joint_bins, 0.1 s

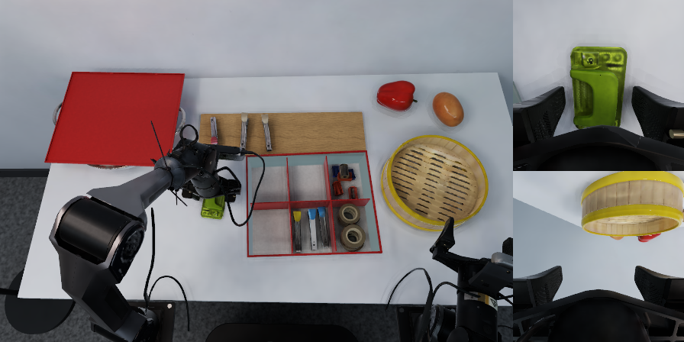R joints -24 1 1 8 20 -9, 169 -360 155, 89 -35 -29, 37 93 -1, 98. L joints -24 106 -58 -2 46 -15, 290 169 19, -2 1 -100, 10 99 0, 72. Camera 10 15 854, 38 6 -92, 2 -100 -5

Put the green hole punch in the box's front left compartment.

128 128 128 128 128 128 253 128 128 127 128 129 128 163
